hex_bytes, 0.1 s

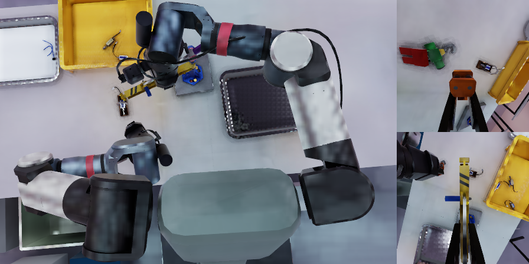R -112 880 269, -19 98 -8, -43 -1 90, 9. L -198 1051 111, -24 90 37, -48 -44 76, 18. Camera 1138, 0 99 11, 100 0 0

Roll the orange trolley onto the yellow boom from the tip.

800800800800800800CD38208837E96D9815998FFF
